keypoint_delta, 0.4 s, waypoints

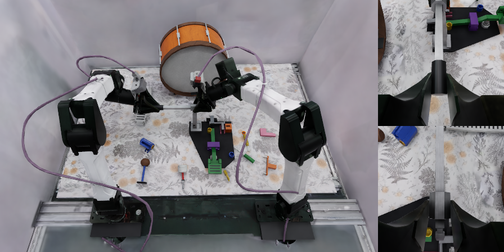R 10 695 504, -86 51 1, 2 0 100, 28. L -145 698 505, 96 27 -1, -1 0 -100, 20. Camera 853, -2 86 51, 100 2 0

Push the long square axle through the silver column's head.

R501501501500498527498498471 L523502501501494517501493477
